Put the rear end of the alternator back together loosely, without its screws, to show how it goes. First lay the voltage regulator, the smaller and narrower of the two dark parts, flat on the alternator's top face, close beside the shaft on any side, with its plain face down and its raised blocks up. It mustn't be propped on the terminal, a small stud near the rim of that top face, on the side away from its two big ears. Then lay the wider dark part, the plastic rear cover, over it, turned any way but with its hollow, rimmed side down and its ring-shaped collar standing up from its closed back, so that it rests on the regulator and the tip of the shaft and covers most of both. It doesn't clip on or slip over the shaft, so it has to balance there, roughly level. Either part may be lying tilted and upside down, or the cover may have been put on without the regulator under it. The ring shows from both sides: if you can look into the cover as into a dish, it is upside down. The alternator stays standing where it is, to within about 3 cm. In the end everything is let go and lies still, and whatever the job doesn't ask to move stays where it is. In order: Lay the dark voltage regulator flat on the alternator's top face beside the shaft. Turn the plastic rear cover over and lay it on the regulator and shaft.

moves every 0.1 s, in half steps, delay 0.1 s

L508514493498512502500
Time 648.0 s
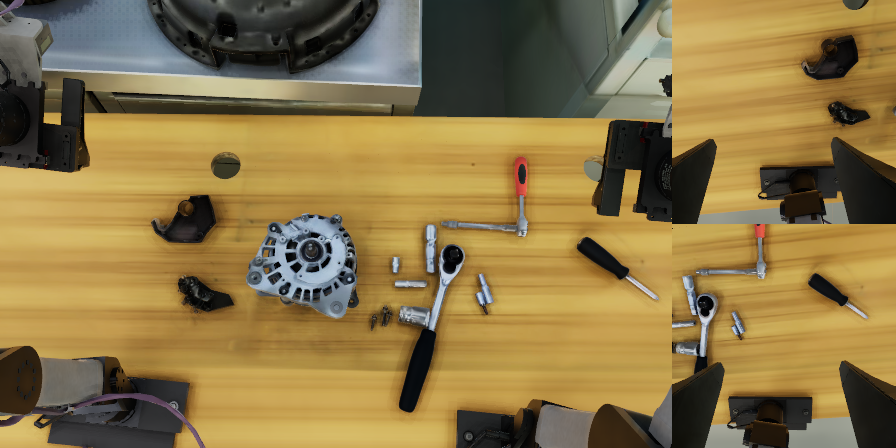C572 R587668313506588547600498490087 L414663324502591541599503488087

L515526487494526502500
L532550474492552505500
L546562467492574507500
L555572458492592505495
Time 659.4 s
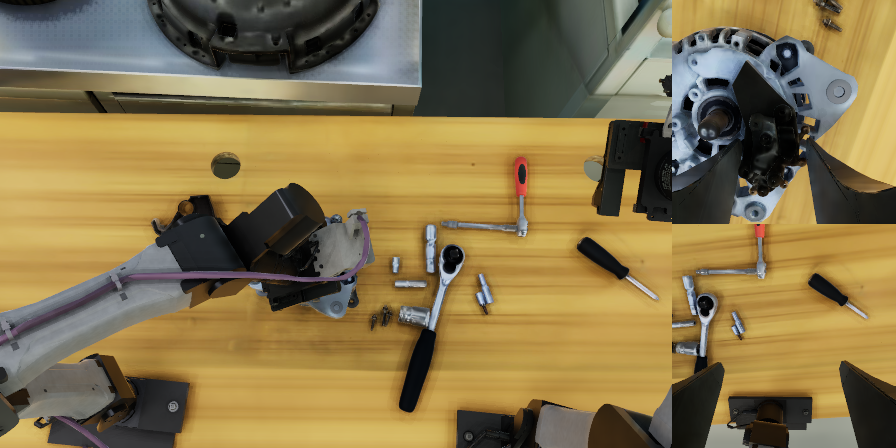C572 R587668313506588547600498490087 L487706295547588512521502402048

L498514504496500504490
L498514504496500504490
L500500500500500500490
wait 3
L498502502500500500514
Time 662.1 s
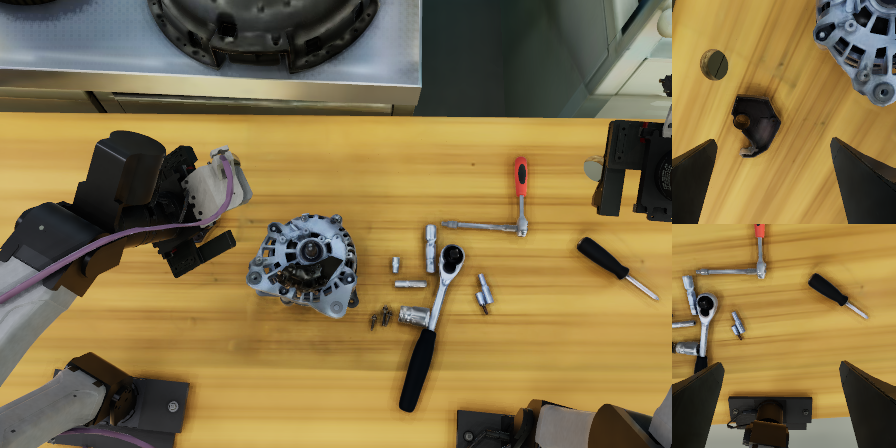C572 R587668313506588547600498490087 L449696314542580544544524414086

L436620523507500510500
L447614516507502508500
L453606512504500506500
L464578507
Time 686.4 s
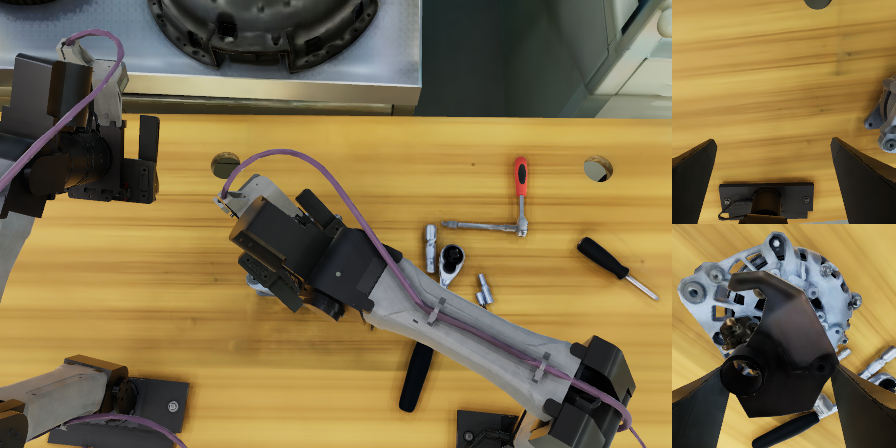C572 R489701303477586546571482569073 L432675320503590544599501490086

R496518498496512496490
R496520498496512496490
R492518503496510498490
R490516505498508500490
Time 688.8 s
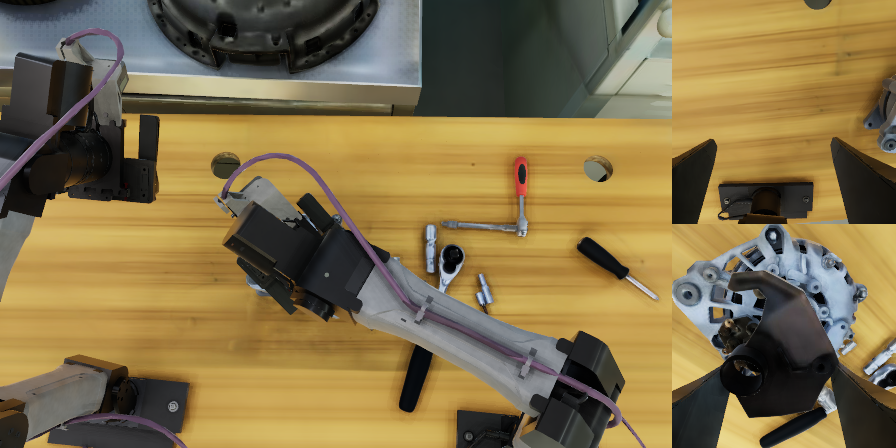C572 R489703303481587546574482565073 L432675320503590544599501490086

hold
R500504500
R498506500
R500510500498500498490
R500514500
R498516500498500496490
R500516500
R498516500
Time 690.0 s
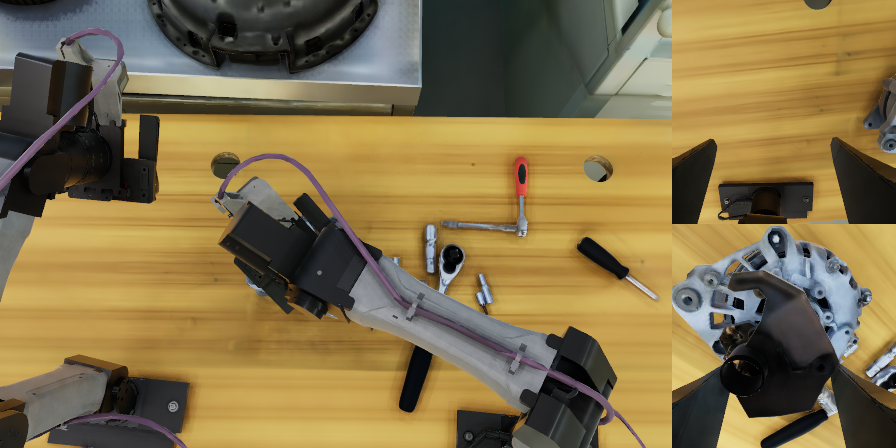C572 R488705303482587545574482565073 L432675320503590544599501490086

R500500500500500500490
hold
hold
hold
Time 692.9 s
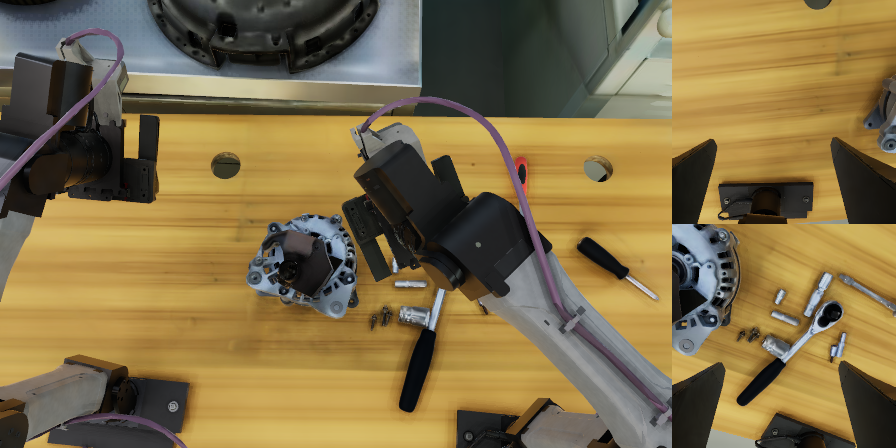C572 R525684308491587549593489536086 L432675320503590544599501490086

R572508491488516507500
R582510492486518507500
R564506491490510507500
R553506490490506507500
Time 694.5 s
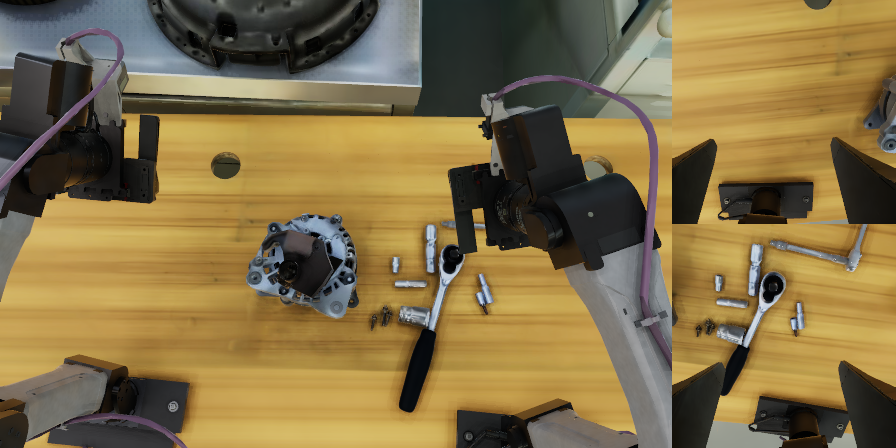C572 R551685310499591542599496513086 L432675320503590544599501490086

R503506486496494504500
R501506486496494504500
R501506486496496504500
R501506486496496504500
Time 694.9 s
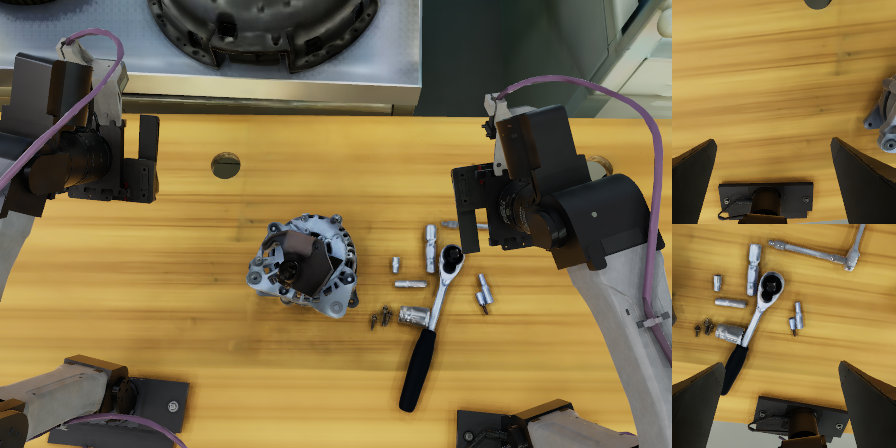C572 R551685309498591542599496513086 L432675320503590544599501490086

R501506486496496502500
R501506486496496502500
R501506486496496502500
R501506486496496504500
R501506486496496504500
R501504490
R501504490
R501504490
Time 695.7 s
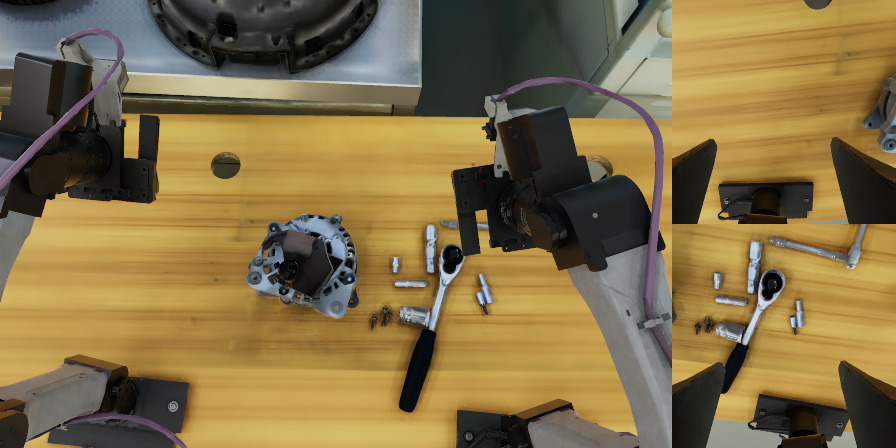C572 R551685309498591541599496514086 L432675320503590544599501490086

R501504490
R501504490
R501504490
R500502494
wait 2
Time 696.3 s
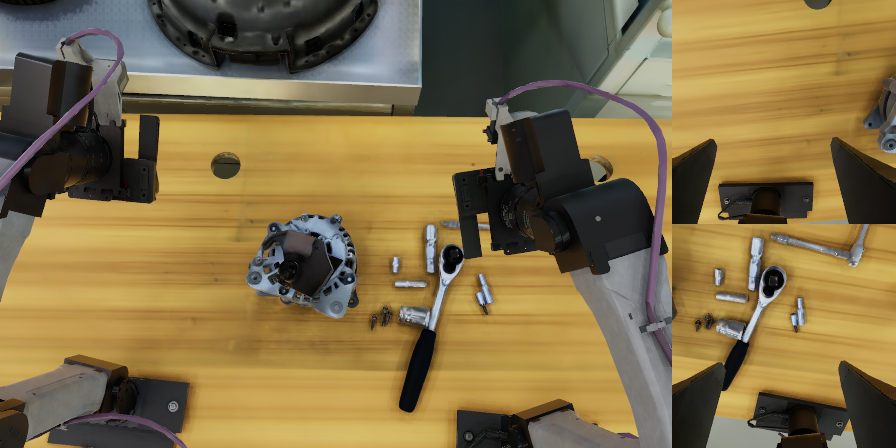C572 R551686308496591541599498515086 L432675320503590544599501490086

hold
hold
hold
hold
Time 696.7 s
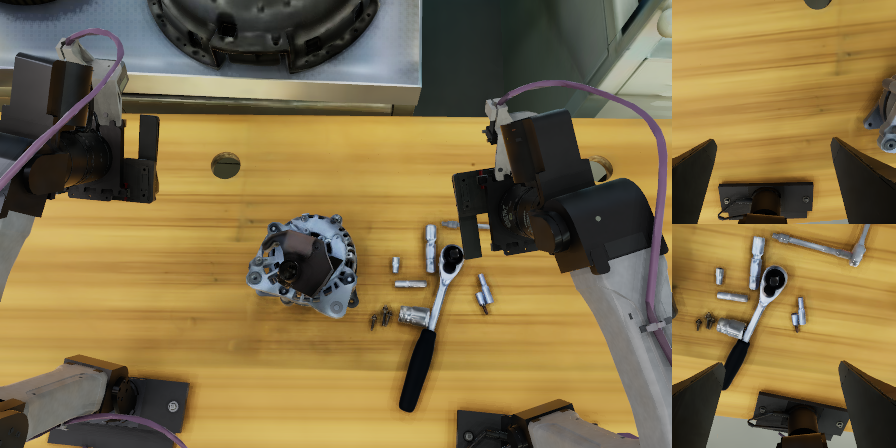C572 R551686308496591540599498515086 L432675320503590544599501490086

hold
hold
hold
hold
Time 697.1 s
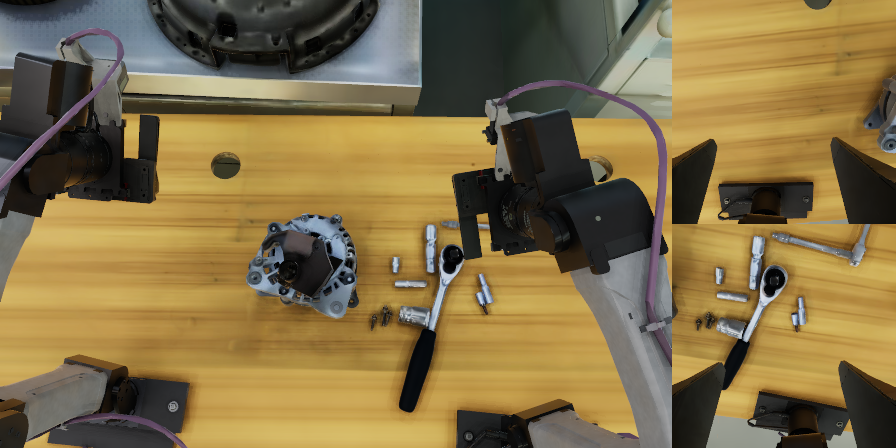C572 R551686308496591540599498515086 L432675320503590544599501490086

hold
hold
hold
hold
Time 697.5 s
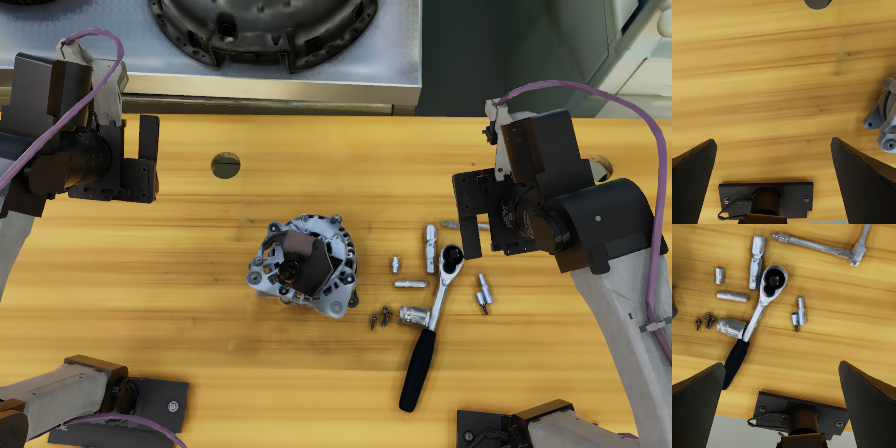C572 R551686308496591540599498515086 L432675320503590544599501490086

done
